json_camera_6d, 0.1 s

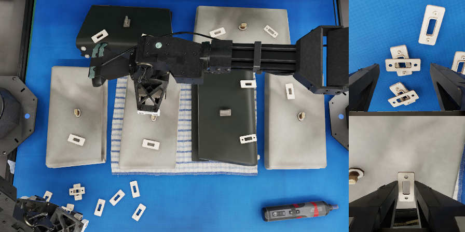R -44 -62 719, 1 21 98, 11 -97 21, 14. L -261 232 722, 1 19 98, -94 -34 7, 52. Camera 778, -1 -21 -98
{"right": {"position": [-0.044, -0.062, 0.719], "rotation": [-0.994, -0.107, 0.029, 0.110, -0.972, 0.206], "gripper": 0.014}, "left": {"position": [-0.261, 0.232, 0.722], "rotation": [-0.344, 0.922, -0.180, -0.939, -0.336, 0.071], "gripper": 0.052}}

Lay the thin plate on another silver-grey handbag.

{"right": {"position": [-0.045, -0.060, 0.737], "rotation": [-0.993, -0.101, 0.052, 0.110, -0.973, 0.204], "gripper": 0.000}, "left": {"position": [-0.260, 0.235, 0.731], "rotation": [-0.339, 0.925, -0.174, -0.941, -0.333, 0.064], "gripper": 0.052}}
